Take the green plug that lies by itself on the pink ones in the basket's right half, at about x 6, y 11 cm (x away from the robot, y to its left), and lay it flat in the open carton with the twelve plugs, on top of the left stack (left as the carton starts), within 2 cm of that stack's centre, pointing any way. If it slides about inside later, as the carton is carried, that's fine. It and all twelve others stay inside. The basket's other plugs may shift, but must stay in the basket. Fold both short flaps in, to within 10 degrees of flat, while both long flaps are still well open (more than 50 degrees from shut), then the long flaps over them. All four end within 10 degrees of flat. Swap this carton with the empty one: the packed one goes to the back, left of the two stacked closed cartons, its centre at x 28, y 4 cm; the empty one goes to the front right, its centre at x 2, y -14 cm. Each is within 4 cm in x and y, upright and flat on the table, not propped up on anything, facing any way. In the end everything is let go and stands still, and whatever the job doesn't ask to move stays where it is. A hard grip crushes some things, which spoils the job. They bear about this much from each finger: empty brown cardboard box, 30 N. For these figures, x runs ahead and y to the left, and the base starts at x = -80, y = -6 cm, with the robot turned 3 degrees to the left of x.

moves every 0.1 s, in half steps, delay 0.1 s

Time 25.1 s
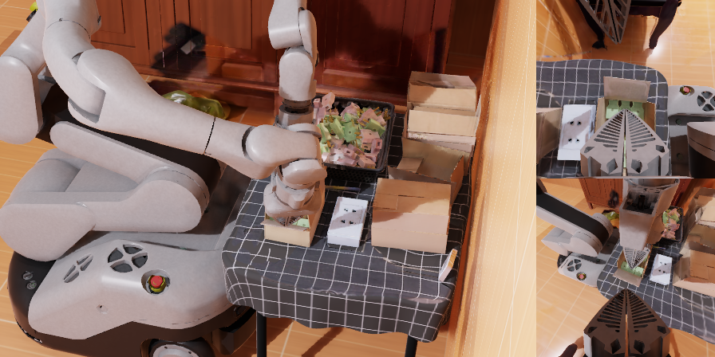C539 R511783568494587550599500512000e433695534 L513805594496597478402501520000e499665672 E500533

L494506485
L494502477
L493502479
L491502480
L489500472
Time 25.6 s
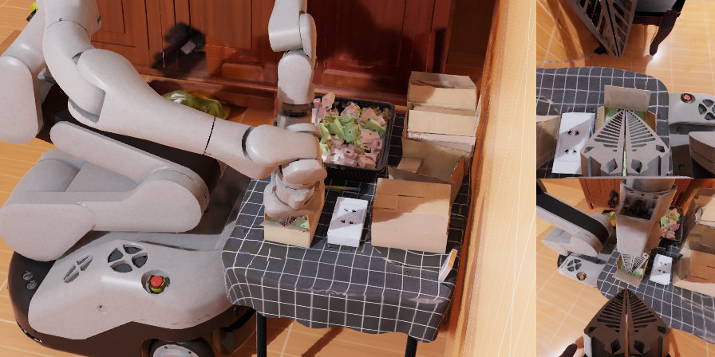C539 R511783568494587550599500512000e433695534 L512805589496597475402501519000e500667673 E500533

L490500478
L494492491
L496480499
L504456524
L513440550498502501500e530452569
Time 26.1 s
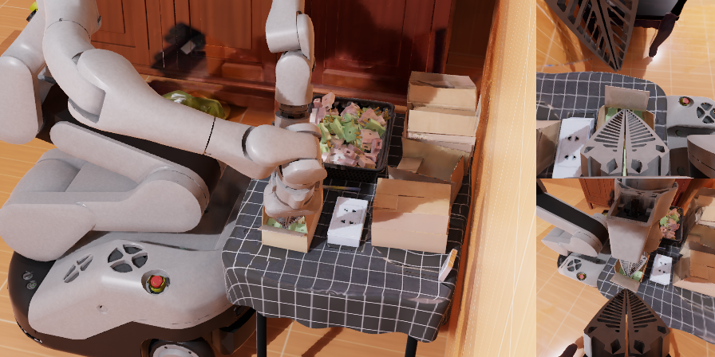C539 R511783568494587550599500512000e433695534 L510802587495597474402500519000e499666673 E500533

L527436573494502500500e540444599
L533440587492502500500
L533438587489504499500
L530438585488504501500
L529438586488504501500
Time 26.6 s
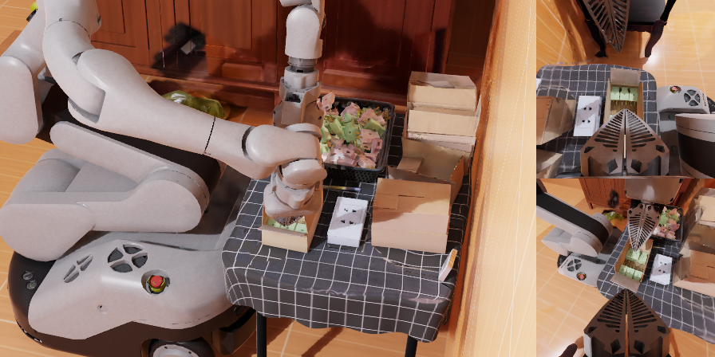C539 R511783568494587550599500512000e433695534 L515788606493595469403500522000e506654696 E500533

L528436584488504501500
L528436582488504501500
L528436582488502501500
L518460547492500500500
L509482510
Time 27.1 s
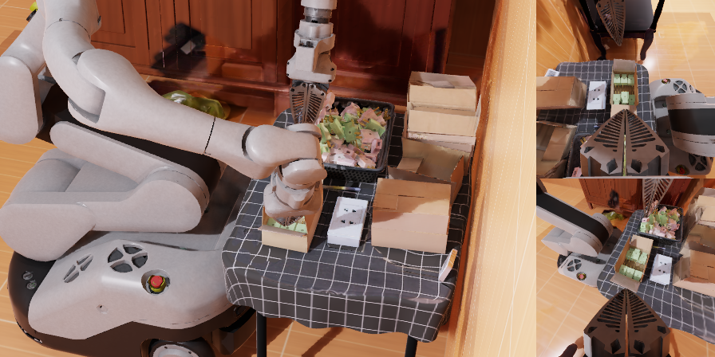C539 R511783568494587550599500512000e433695534 L521774627490592462403500525000e504645722 E500533

hold
hold
hold
R498508499502504499500 L499510502496502501500
R498514499502510499500 L500522506
R494518500504512501500 L498530509495498503500
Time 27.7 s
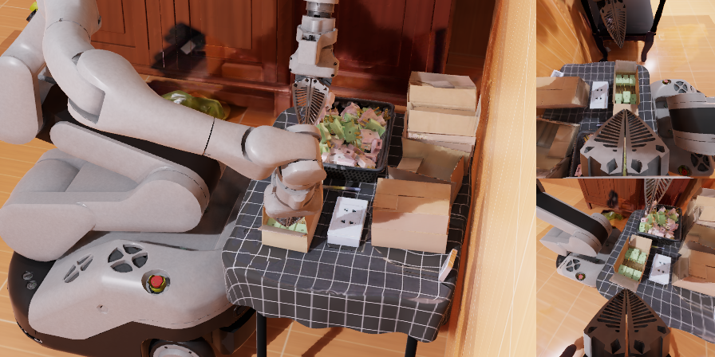C539 R511783568496586550599499510000e432695534 L522774628490591460403501526000e504646726 E500533

R493520498504514501500 L500530508492498502500
R493522498504514501500e482490494 L501532510492500502500
R491520498504514501500e484486496 L500528508494500502500
R508502498503512497500 L500528508495500503500
R504508499503512497500 L500530508494500502500
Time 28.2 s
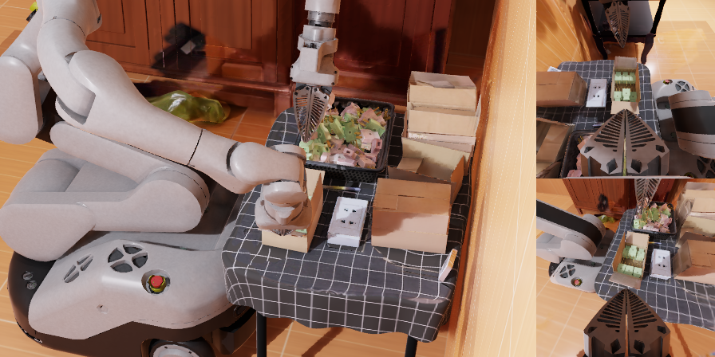C539 R509789567500585553600500500000e428694533 L522780630489589455403501525000e505651730 E500533

R497516497504512499500 L503530510494500502500
R493518498504514501500 L502528508492500502500
R491520498505514503500 L502530508492500502500
R491520498504514501500e487494497 L501530510495500503500
R494522500504514501500e485490498 L501528510495500503500
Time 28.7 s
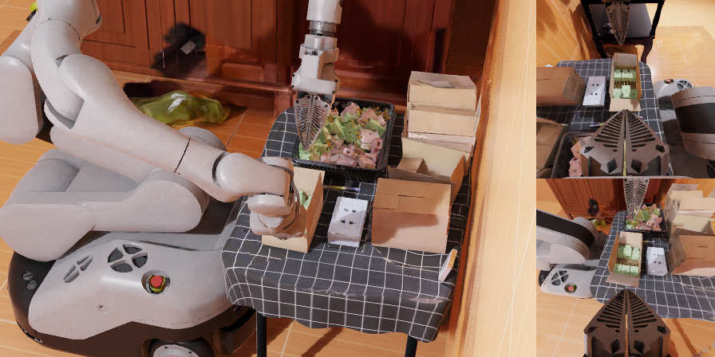C539 R510791567507583556599499489000e424695532 L523787632488586450403501526000e507657734 E500533

R510504499503512497500 L503530510494500502500
R504508501504510499500 L503528510494498502500
R499514502502508499500 L502528508494498502500
R495518505 L504530507492500502500
R495518505 L504530509492500502500
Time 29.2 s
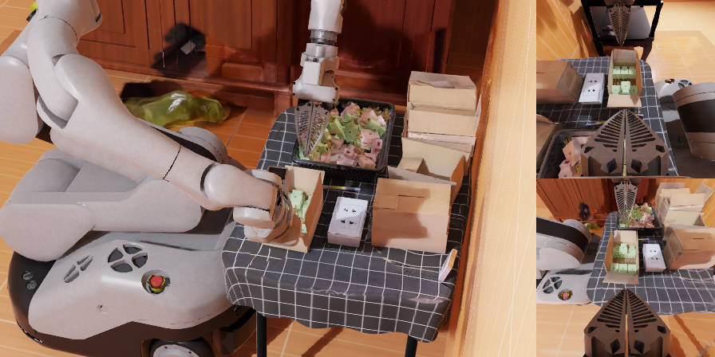C539 R510795567513581557598499479000e420695532 L523794633486583446403501526000e508663737 E500533

R496520507 L501530502
R497520511 L496528493
R497518511e513488501 L497526488
R499518511e515488500 L498522484
R515502511 L497524482
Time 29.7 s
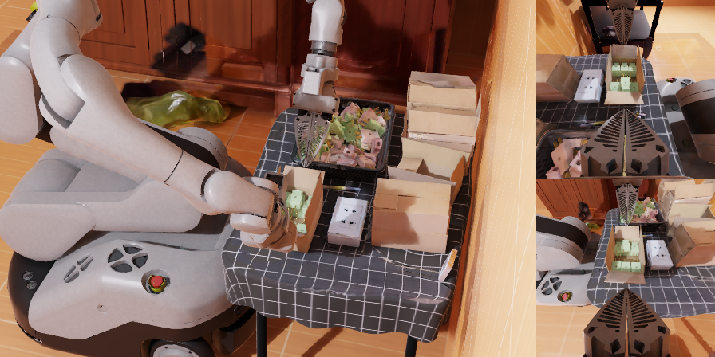C539 R508801569513581557598500478000e421694532 L523801633486581443403501526000e509669736 E500533

R507508513 L495524481
R503500520 L494506479
R505488528 L493490475
R506484521502502501500 L496482478
R502486514 L495476483498500501500
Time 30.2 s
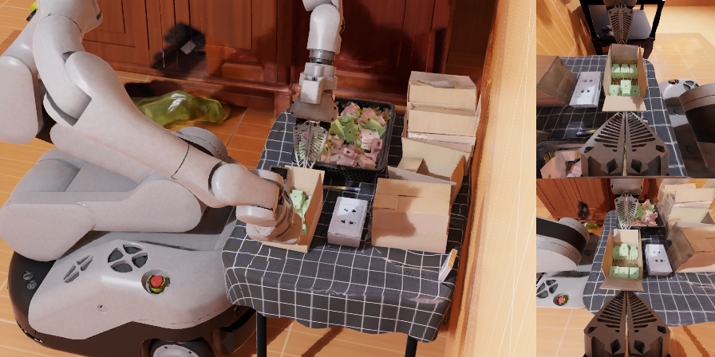C539 R510800574513581557598499479000e423693532 L521802628485581443403501526000e511671733 E500533

R499490511 L498472484
R498490509502502499500 L499476488496500501500
R498492515 L495484483494500502500
R498494523504502499500e499486498 L493488475490500503500
R498494525e502484499 L493492473490500503500
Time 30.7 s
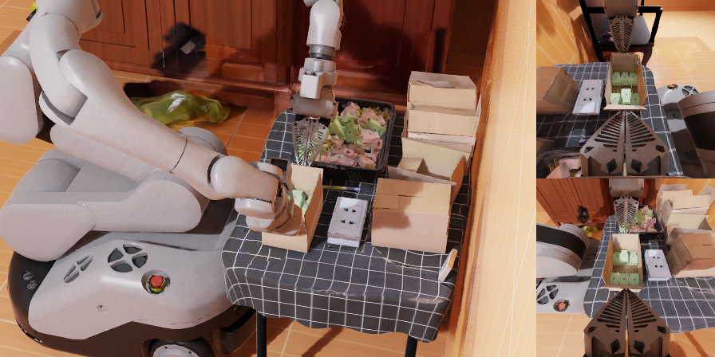C539 R511797577514580558598499478000e422692532 L521798625485579441403501526000e511669733 E500533

R507488527 L495498474
R504494530502502499500 L495500472
R499500529 L492502471
R498500517 L496504485
R502504516 L498506484
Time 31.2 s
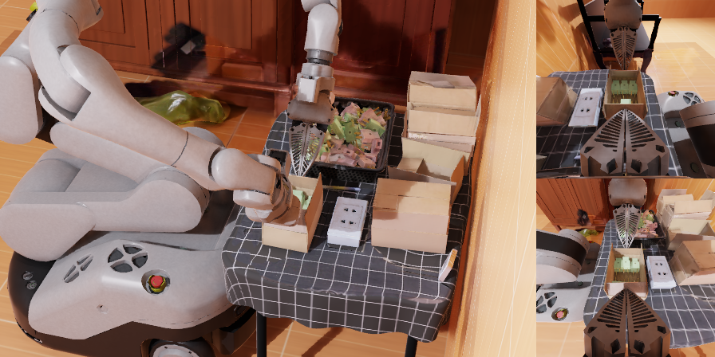C539 R510796585515579560597499477000e422690532 L518796617484577438404501527000e512671730 E500533

R506506521 L498506476
R503508528500502500500e515486500 L495508472
R505512528e515488500 L493512473
R511506528500500500500 L493514475
R507508527 L493514475
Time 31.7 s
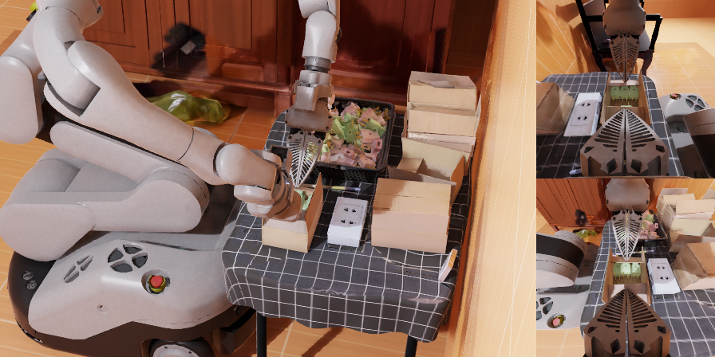C539 R511798589516579560597499476000e424688532 L517798612484577438404501526000e513672726 E500533

R504512522498502501500 L494514479
R503512520 L495514483
R502512514 L499512488
R501512510 L499510490
R501506504 L500506494
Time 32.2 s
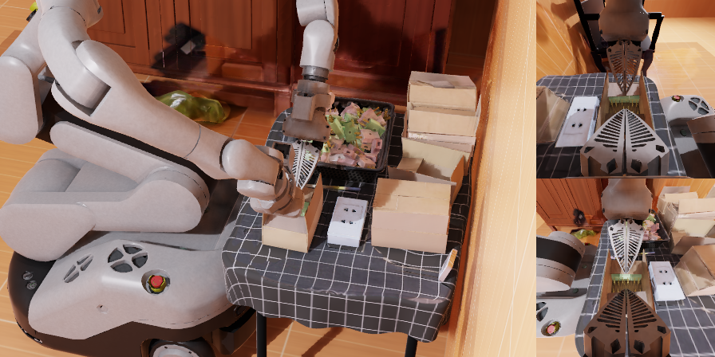C539 R513801595516579559597499475000e427688532 L516801607484577438404501527000e514675721 E500533

L501504498
hold
hold
R498492501 L504490507
R499482502497502503500 L504476515
R501468504493500504500 L510460537504494501514
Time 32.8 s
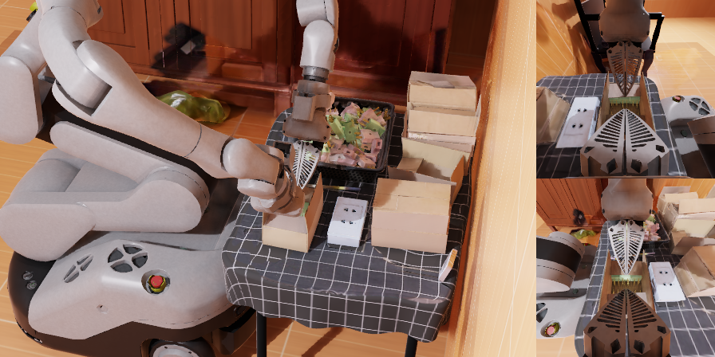C539 R513800595516579559597499475000e427688532 L516799607484577438404501526000e513673722 E500533

R502458508490500503500 L516450554508490500510
R505452511488500503524 L522444562512484497521e477430545
R505448513488500503524 L525442566513478495514e471428547
R506454515488500501540 L523444558511476495528
R506458517490500501527 L521452550510476497523
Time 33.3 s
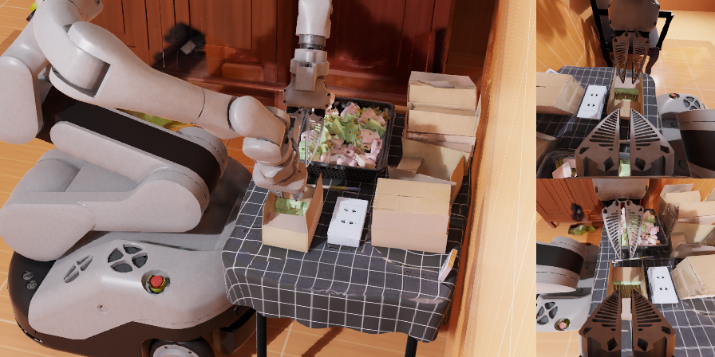C539 R513790598513585551597500475028e428681533 L519788621492582443401500514026e509661732 E500533

R508466514490500503540 L517462541508480498512
R507472513490500503540 L513466534506484498500
R504484507494500500540 L507482521504490499500
R503492503498500499540 L504494509
R502496499498500501529
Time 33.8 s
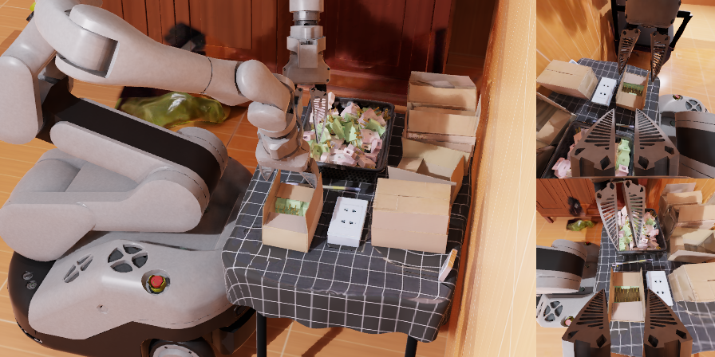C539 R514784601512588546597500475099e431675534 L522780629501585447400501500042e504653739 E500533

R502498499498500501514
hold
hold
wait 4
R502512501
R503522503500498500500
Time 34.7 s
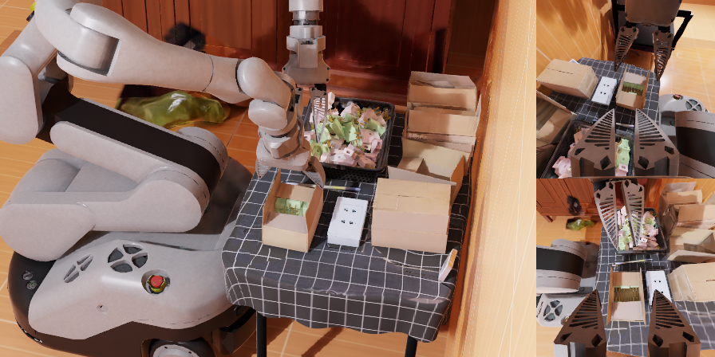C539 R515784601512589545597499474119e432675534 L522780629501585447400501500042e504653739 E500533

R502530506502496499500
R502520506
R499522504
R501526504
R499530504
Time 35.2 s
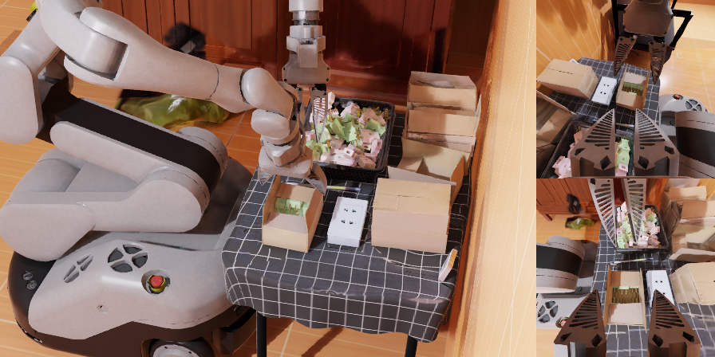C539 R516789601512588545597499475119e434677534 L522780629501585447400501500042e504653739 E500533

R497520505500498500481
R497512505500498500481
R501508504500498500471
R501508504500498500480
R499514504500500500468
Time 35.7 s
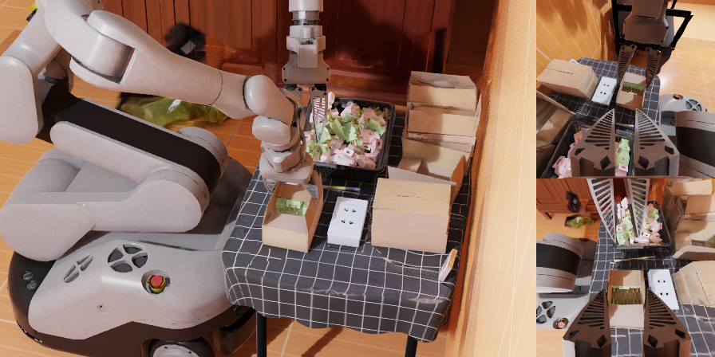C539 R516793602512589545597499476081e436678535 L522780629501585447400501500042e504653739 E500533

R499520504500500500478
R497522505500498500474
R500522506502498499484
R499516504502498499494
R499514502500500500488
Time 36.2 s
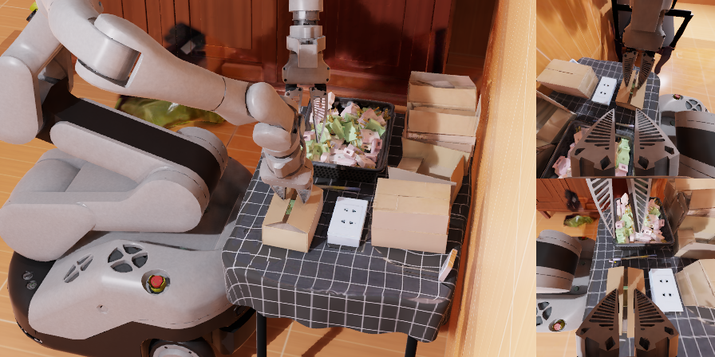C539 R516797603512588545597499476034e437680535 L522780629501585447400501500042e504653739 E500533

R499516504500500500487
R499512502501500502494e502514499
R499512502501498502495
R493520498500500500495
R494514500
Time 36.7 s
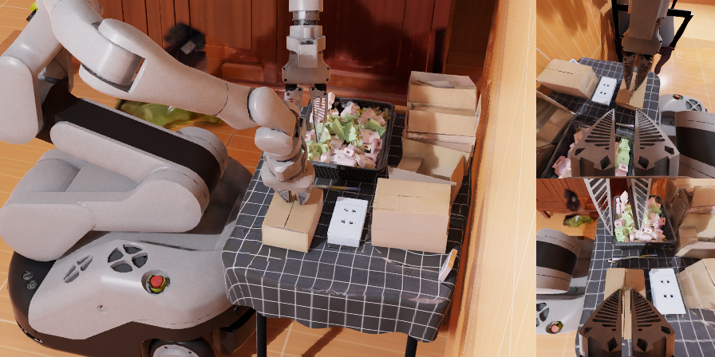C539 R517800603512588545597499476017e438682535 L522780629501585447400501500042e504653739 E500533

R494506502
R494504502
R494506502
R494504502
R494494502
R494482502
R498478501499500502540
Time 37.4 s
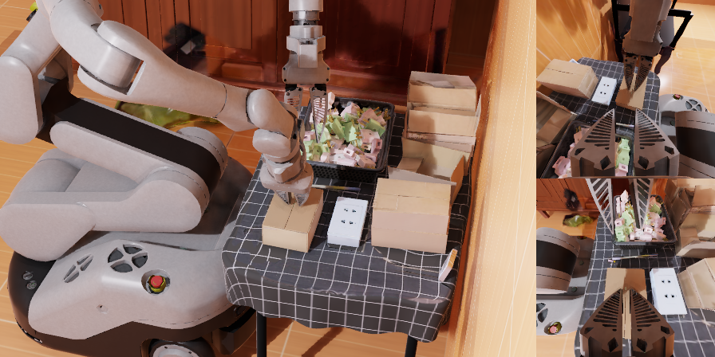C539 R516799604512588546597499476016e437682535 L522780629501585447400501500042e504653739 E500533

R498482499499500502540
R498482501500500500540
R501482502500500500540
R500490500500500500540
R500496500500500500539
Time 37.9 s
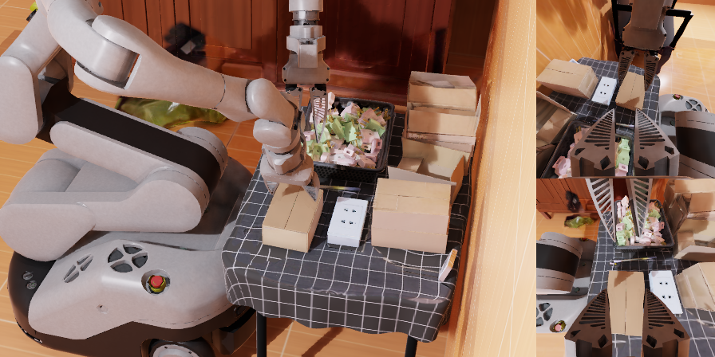C539 R516795604512588545597499476088e437680535 L522780629501585447400501500042e504653739 E500533

R498498499500500500525
R499498498500500500510
hold
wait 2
L507500496500498500500e501500496
L528502487498490501500e507502486
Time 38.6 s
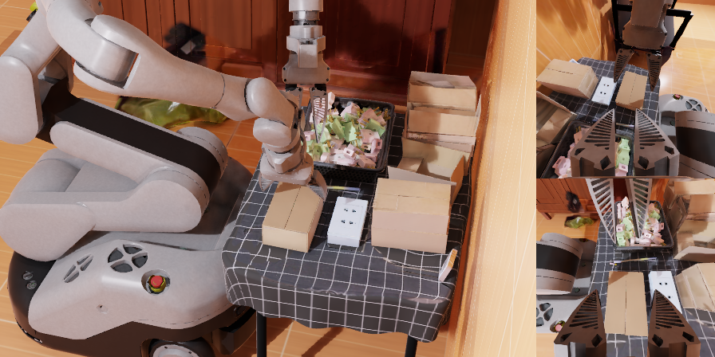C539 R516795604512588546597499476119e437680535 L522780629501585447400501499042e504653738 E500533

L557502475498480499500e511502472
L584502464498470499500e516504459
L604502456496460499500e519506447
L621504456495454497500e519510439
L630504460497450497500e520512433
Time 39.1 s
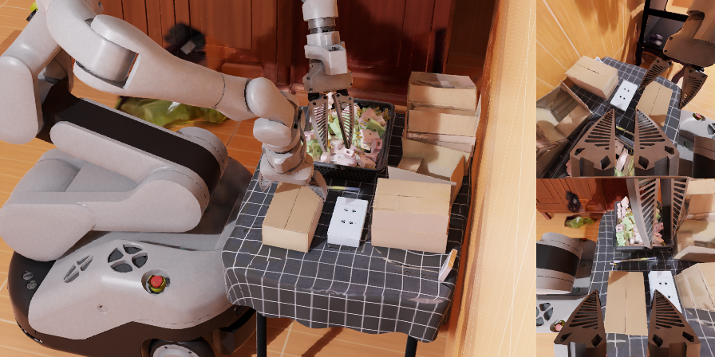C539 R516795604512588545597499476119e437680535 L542781622515584447404500473042e507654729 E500533

L630504466499446498500e518516427
L622508477499444498500e515520424
L608510484500444500500e511522425
L591512491502446501500e508522426
L569512495503452503500e503522431
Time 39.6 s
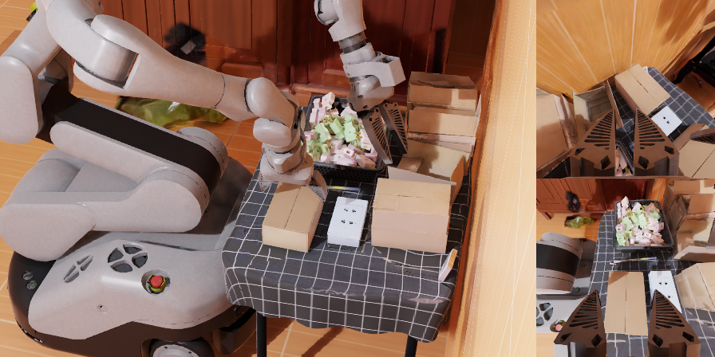C539 R516795604512588545597499476119e437680535 L573782618539584462430501429042e510658712 E500533

L547514498503458505500e501522440
L531512500503464505500e500520451
L516510500503474503500e499514463
L508506498501484502500e498508478
L503502495498494501500e500504492
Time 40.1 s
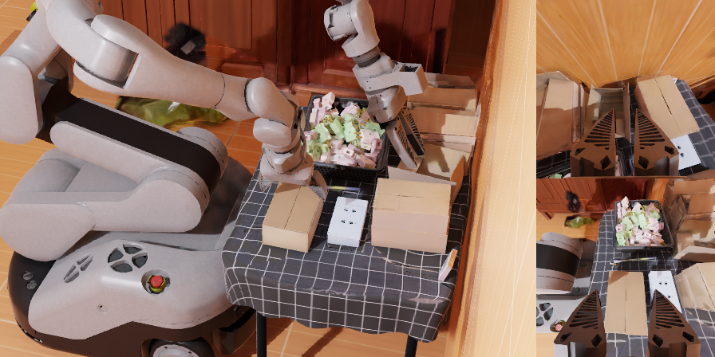C539 R516795604512588545597499476119e437680535 L583785619545587479456501410042e510662700 E500533

L503498495
hold
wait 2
L505512497
L510522497
L508522500
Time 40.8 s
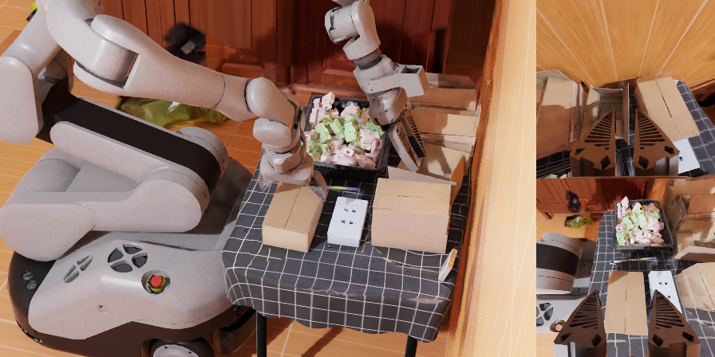C539 R516795604512588545597499476119e437680535 L584786618545587479457500409042e510663699 E500533

L510522499502498499500
L512526499
L508524500
L509524502
L511526503
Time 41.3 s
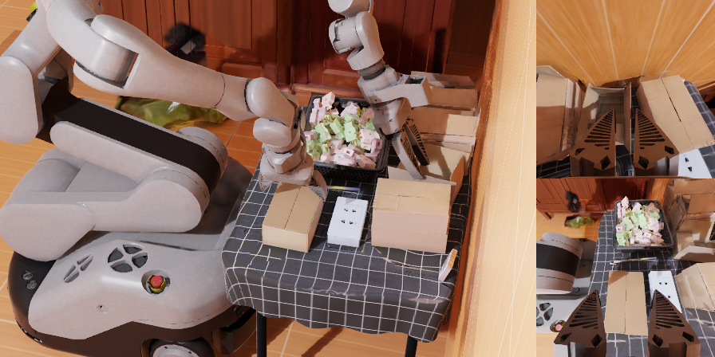C539 R516795604512588545597499476119e437680535 L586792618546587480459501409042e511668695 E500533

L507526504
L507526504
L510528506
L508524506
L505526505
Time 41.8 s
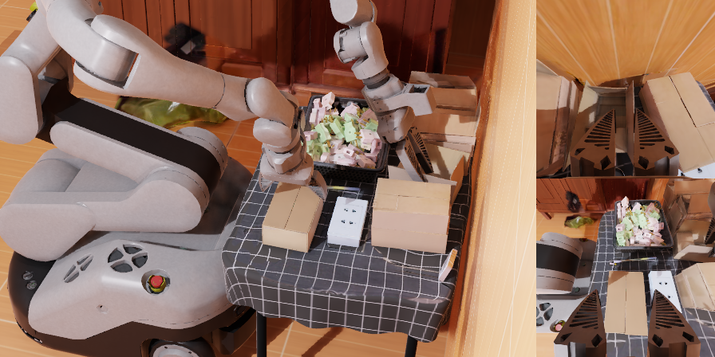C539 R516795604512588545597499476119e437680535 L589798619546587480459501409042e511672693 E500533

L507528504
L505526505
L505526503
L504528501
L502526501
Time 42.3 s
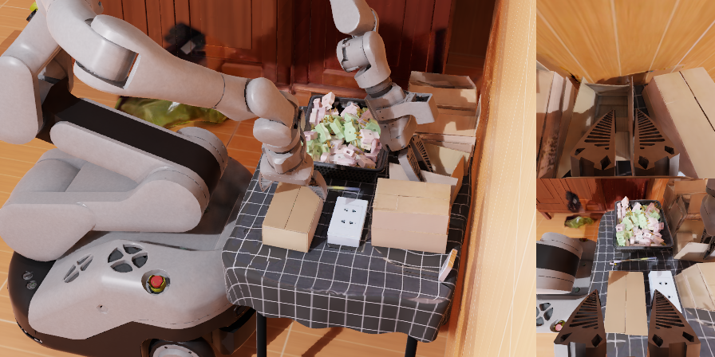C539 R516795604512588545597499476119e437680535 L591804620546586480459501409043e511677691 E500533

L501526502
L501528502
L497518497500500500485
L493506489500500500485
L495498487500500500478
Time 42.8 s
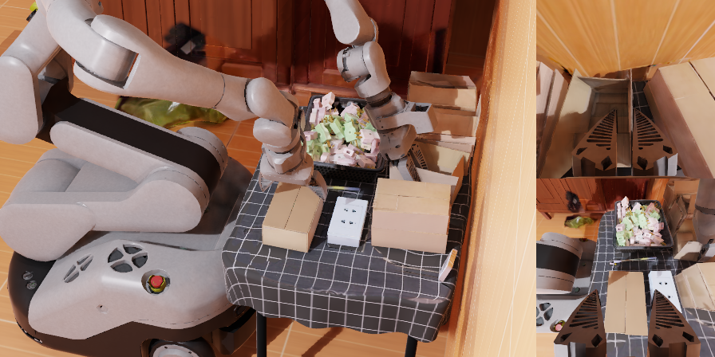C539 R516795604512588545597499476119e437680535 L590809619546587480458501409031e511681689 E500533

L494498485500498500486
L496500491500498500488
L499500496500500500495
hold
hold
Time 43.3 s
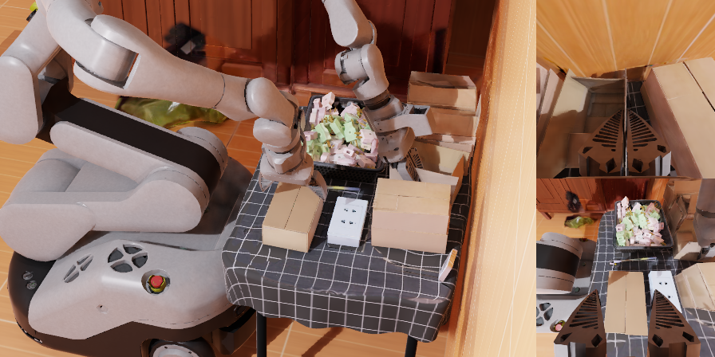C539 R516795604512588545597499476119e437680535 L590809617546587480459501409006e510681688 E500533

hold
hold
L494488491500500500507
L488476485
L488456485
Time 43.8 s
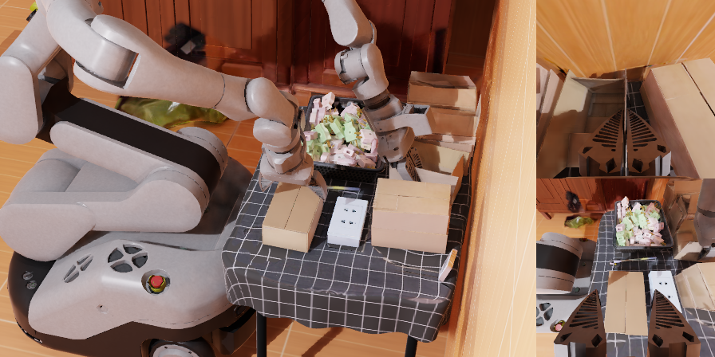C539 R516795604512588545597499476119e437680535 L589808617546587480459501409006e510680688 E500533

L493442487
L495416495
L493396504
L472400520499508498500
L447416534499514498500
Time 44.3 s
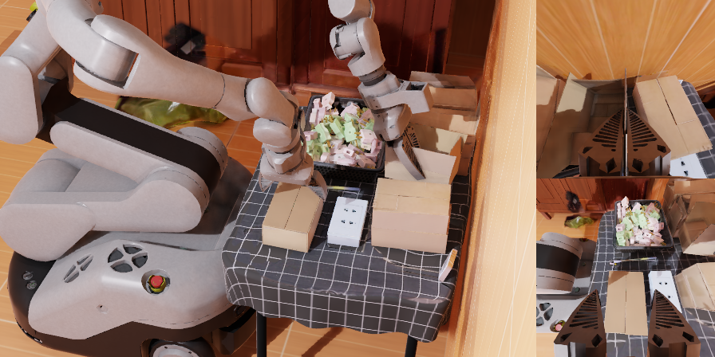C539 R516795604512588545597499476119e437680535 L584791615545587479458500409006e510668694 E500533

L435426546499516498500
L434428550499518498500
L440428557499520496500
L446428562501522496500
L461430574501528498500
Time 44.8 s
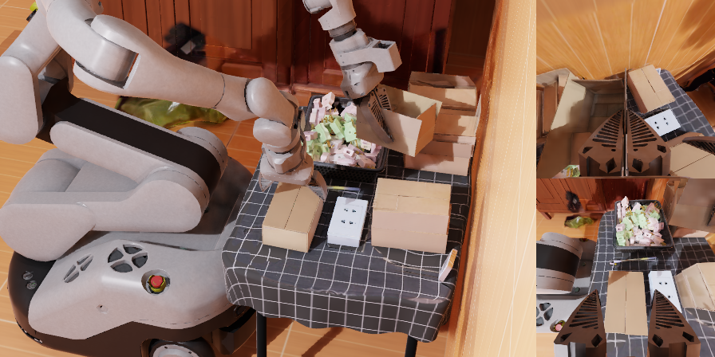C539 R516795604512588545597499476119e437680535 L567774626541587472443501418006e507651717 E500533

L478430584501534496500
L487430592501534496500
L484430589501534498500
L484430591501534498500
L482432591501534496500
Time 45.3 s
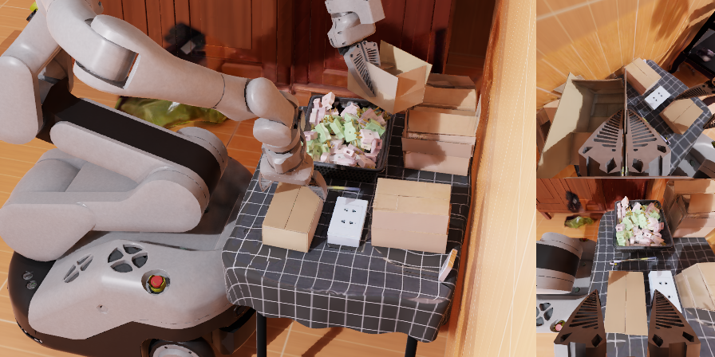C539 R516795604512588545597499476119e437680535 L560759647532587462420504440005e496642743 E500533

L480432592501534496500
L480432590501534498500
L482432589499532498500
L481434587499532496500
L488456549499518496500
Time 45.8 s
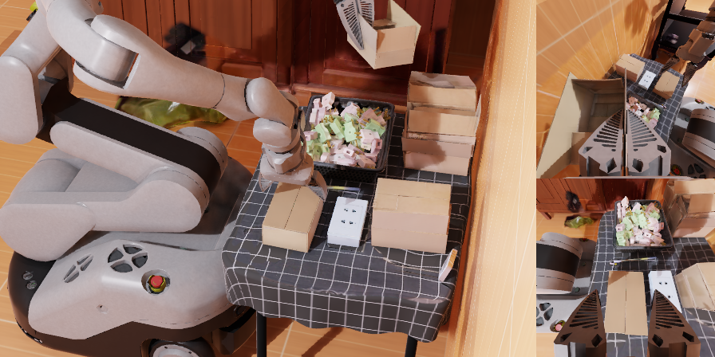C539 R516795604512588545597499476119e437680535 L554743671521587455405507470005e481644763 E500533

L496478507e484496508
L499494498e497490497
L503492495
L503494497
L503496497
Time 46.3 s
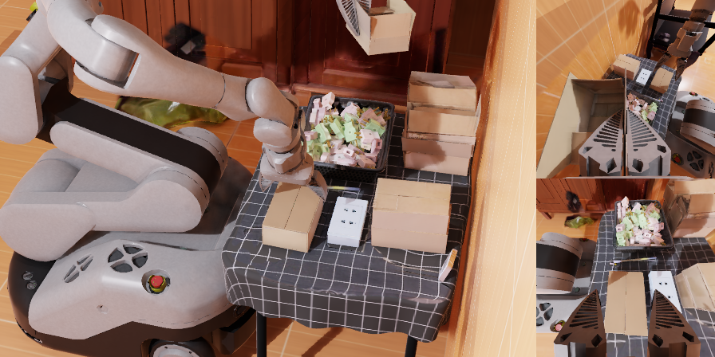C539 R516795604512588545597499476119e437680535 L553740675519587454404508474005e476645767 E500533

hold
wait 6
R498512501
R498524501
R499530502
R497530503
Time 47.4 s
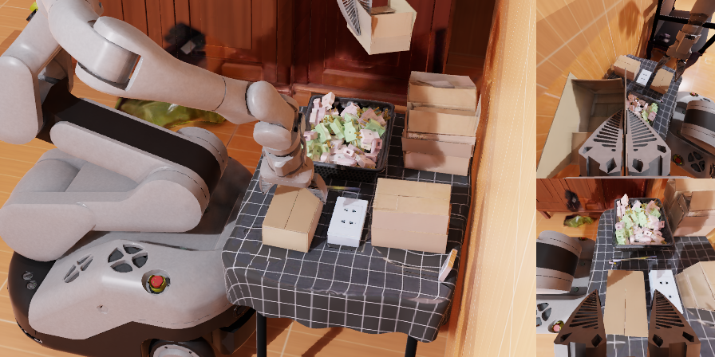C539 R516797604512588545597499476119e437681535 L553739674520586454404508474005e476645767 E500533

R499530502
R499528502
R499526502
R501524504
R501516504
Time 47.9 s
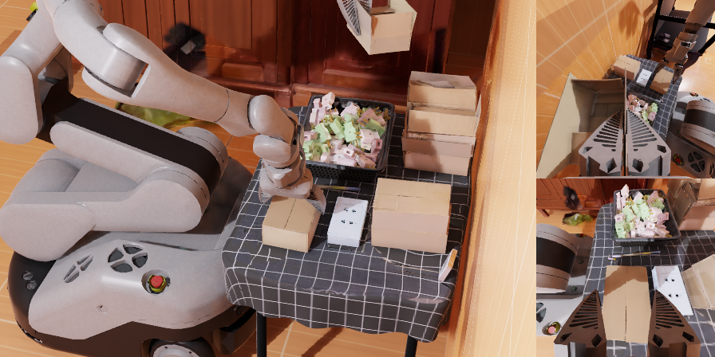C539 R516804604512588545597499476119e439684535 L553739674520586454404508474005e476645767 E500533

R501506504
R503500503500502500460
R503498503500502500460
R501500502500500500460
R501500502500500500460
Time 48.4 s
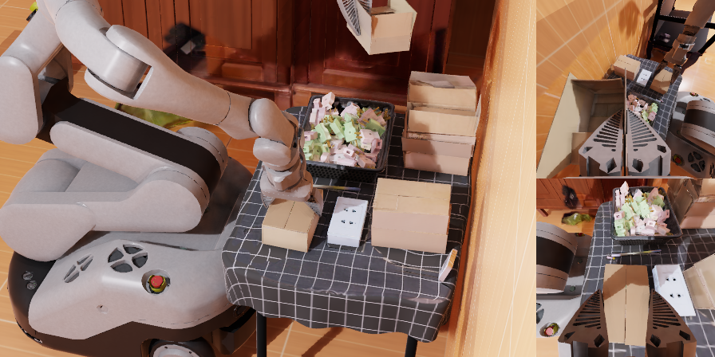C539 R516806604512589545597499476105e440685536 L553739674520586454404508474005e476645767 E500533

R501500502500500500460
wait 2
R500490500
R500480500
R502442499
R502412499
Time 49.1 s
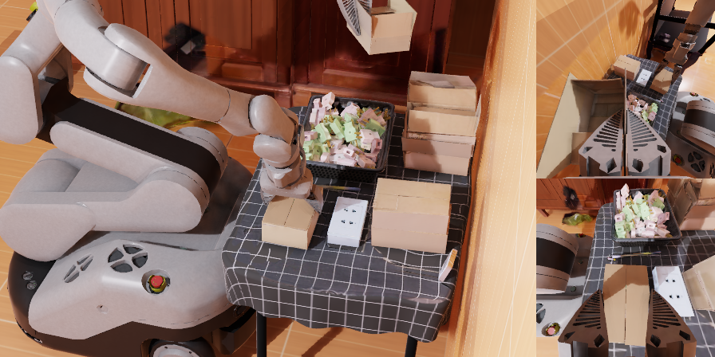C539 R516803604511589545597500476105e439684536 L553739674520586454404508474005e476645767 E500533

R533416506499514498490e487482497
R559432514499526498490e509490504
R565450518501532502490
R565456520499534502490
R571456519498534501490
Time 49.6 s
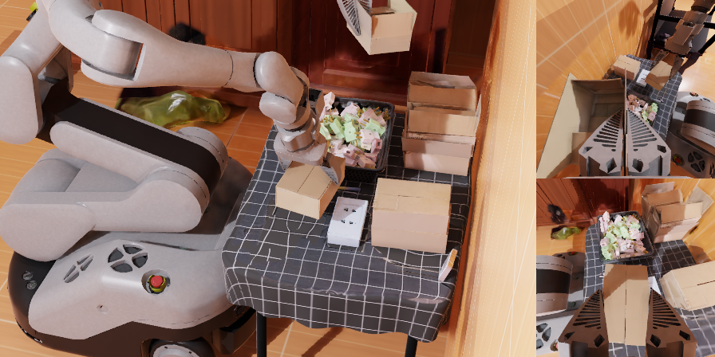C539 R528784609520588543591500458105e441678537 L553739674520586454404508474005e476645767 E500533

R569456519498532501490
R571456519498532501490
R571456521498532501490
R571456521498532501490e553496536
R571456521498532501490e554498540
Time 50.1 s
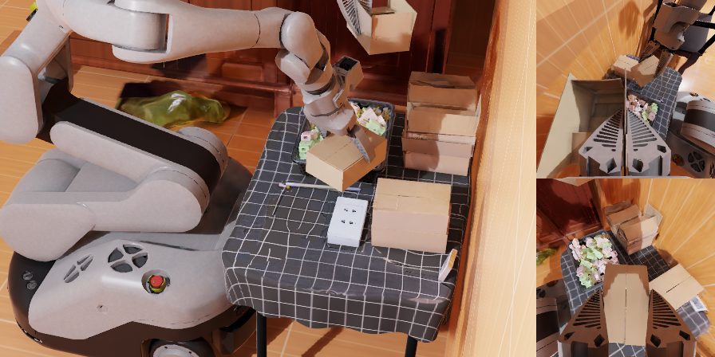C539 R547771615532588535573500432105e453674543 L553739674520586454404508474005e476645767 E500533

R535484509499520502490
R509500502
hold
hold
hold
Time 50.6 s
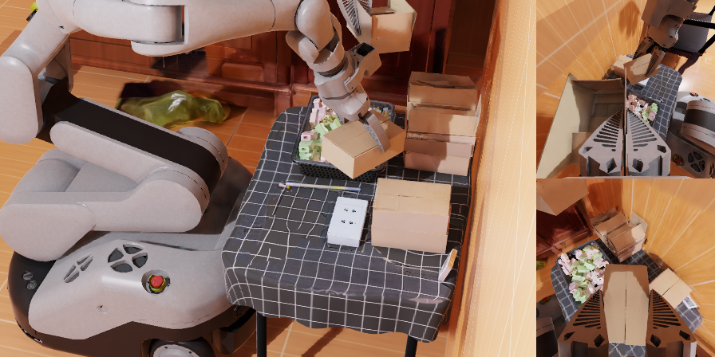C539 R554767617536588531565500424105e459674548 L553739674520586454404508474005e476645767 E500533

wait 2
R511502503500508500490
R523506509500516500490
R526508512500518500490
R522508513499514498490
R526506512499514498490
R528506511500518500490
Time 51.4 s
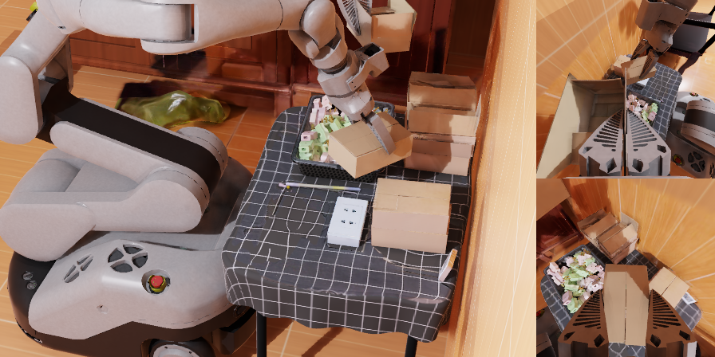C539 R558769618539589525554500416105e463675551 L553739674520586454404508474005e476645767 E500533

R532504512501520498490
R530504513501516498490
R528504511499516498490
R530504511499518498490
R530504513502518499490
